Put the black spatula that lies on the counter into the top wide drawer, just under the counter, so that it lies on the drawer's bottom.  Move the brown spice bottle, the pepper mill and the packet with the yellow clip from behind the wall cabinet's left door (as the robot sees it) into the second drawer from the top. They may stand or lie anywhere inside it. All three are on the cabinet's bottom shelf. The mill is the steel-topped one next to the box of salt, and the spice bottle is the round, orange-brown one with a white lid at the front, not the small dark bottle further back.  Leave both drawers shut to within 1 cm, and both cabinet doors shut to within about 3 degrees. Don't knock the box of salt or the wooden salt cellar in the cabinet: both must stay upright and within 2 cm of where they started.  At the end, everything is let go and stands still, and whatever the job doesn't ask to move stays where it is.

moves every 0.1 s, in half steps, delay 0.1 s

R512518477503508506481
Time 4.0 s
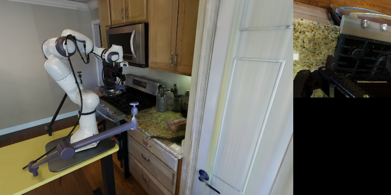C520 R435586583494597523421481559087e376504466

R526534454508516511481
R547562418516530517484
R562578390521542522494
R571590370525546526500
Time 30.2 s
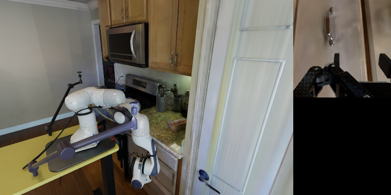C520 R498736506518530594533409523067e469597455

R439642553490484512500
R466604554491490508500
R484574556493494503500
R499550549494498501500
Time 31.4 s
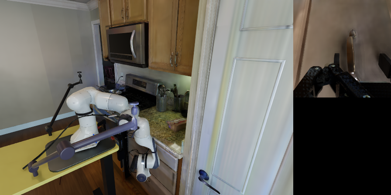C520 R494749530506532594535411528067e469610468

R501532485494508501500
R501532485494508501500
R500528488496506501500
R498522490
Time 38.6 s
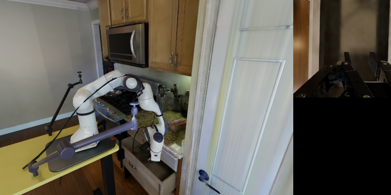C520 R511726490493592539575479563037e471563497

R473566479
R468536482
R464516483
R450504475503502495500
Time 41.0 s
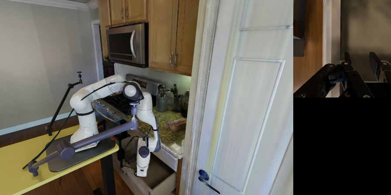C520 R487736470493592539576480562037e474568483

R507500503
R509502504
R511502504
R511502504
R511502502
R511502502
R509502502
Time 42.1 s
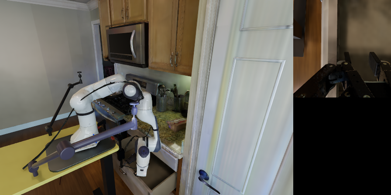C520 R488736471494592539576479562037e474568482

hold
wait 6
R500470502
R505438505
R515384513500494498500
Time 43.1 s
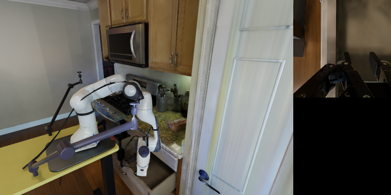C520 R488736471494592539576479562037e474566483

R519332523499488496500
R525298536496474491500
R526282550495462487500
R523280557493454483500
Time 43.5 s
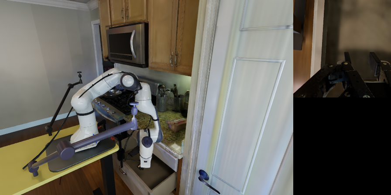C520 R496714474494594535568478570037e467549489

R519284557490448482500
R515290556488446482500
R515296556488446480500
R514302562490446480500
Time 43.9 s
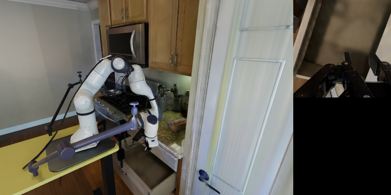C520 R503689482494596529548477585037e453529496

R515308568490448478500
R515314579490448478500
R517322586490446478500
R516328595490446478500
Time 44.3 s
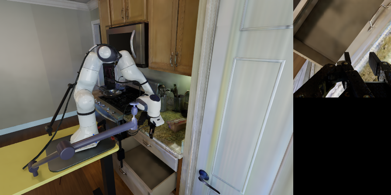C520 R509662493497598521519480596037e434513496

R517336599492446477500
R517340601492448479500
R517342599492448481500
R520340594494452479500
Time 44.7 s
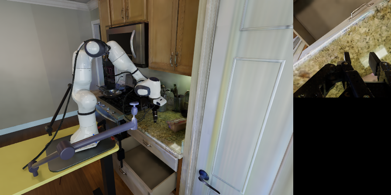C520 R515639510505599515490485598037e418505490

R526338593493454477500
R528336590495458474500
R527336588497460474500
R529336586501464471500
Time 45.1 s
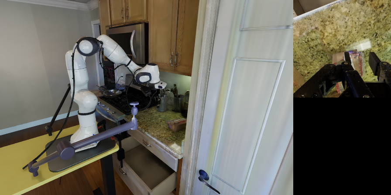C520 R521612529517597516464490593037e407502484

R528334582502468469500
R529334578506472466500
R529332574508474466500
R530330572511478461500
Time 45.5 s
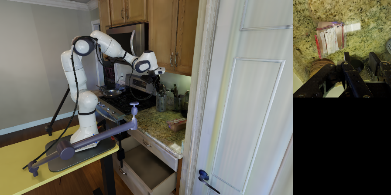C520 R526591543529593523452493588037e402501481

R534330571514480459500
R536330572518482456500
R536332572518484454500
R537334576520484455500
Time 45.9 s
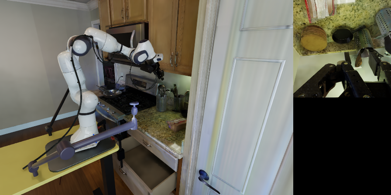C520 R531562558547581536444495583037e398501479

R536338579520484455500
R545362577517486462500
R555384573514488469500
R568422568510492476500
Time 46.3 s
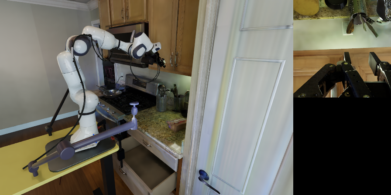C520 R535539570559566547439497579037e398501480

R580448564504494481500
R587470561501496485500
R591480558500496488500
R585484551500496488500
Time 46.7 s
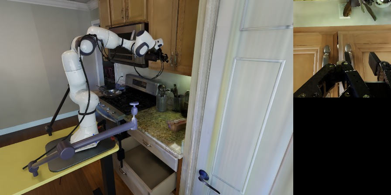C520 R544534579562560551438497579037e404502487

R576484544500496488500
R556484528498498490500
R539486513497498493500
R527486501497498493500
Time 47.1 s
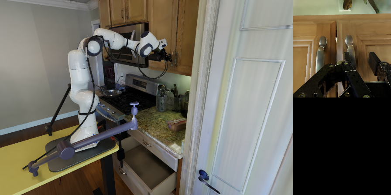C520 R551533585563559551438498579037e410503493

R520486496497498494500
R517488493497498494500
R515492493497498494500
R513496493497496496500
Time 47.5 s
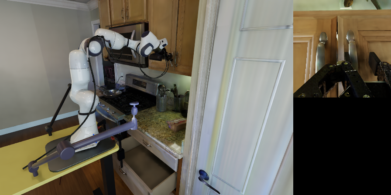C520 R553532585564558551438499579037e411504494

R508498498
R504500499
hold
hold
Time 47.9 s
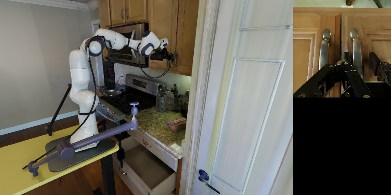C520 R554532584564557551437500578037e412504495

hold
hold
R501504496500500500464
R507506493500500500464
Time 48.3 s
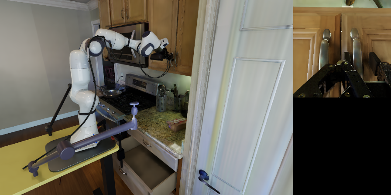C520 R554532584564557552437500578033e412504495

R507508493500500500467
R504508497500500500478
R481506485500506500486
R458506471502512498486
